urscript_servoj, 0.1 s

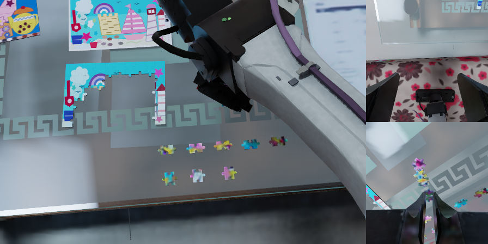R joints 29 129 110 -60 19 63, 419 -89 42, 32 -20 -93, -57 -82 -2, 10. L joints 10 85 111 -87 6 9, 277 340 294, 50 -1 -87, -1 -100 1, 87. Camera 155 -28 704, 32 1 -95, -7 -100 -3
servoj([0.5133, 2.2466, 1.9253, -1.0555, 0.3341, 1.0955]) # right
rq_move(225) # right
servoj([0.1824, 1.4820, 1.9332, -1.5109, 0.0992, 0.1629]) # left
rq_move(0) # left

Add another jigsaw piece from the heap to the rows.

servoj([0.4804, 2.0770, 1.7145, -0.7976, 0.1977, 0.5636]) # right
rq_move(244) # right
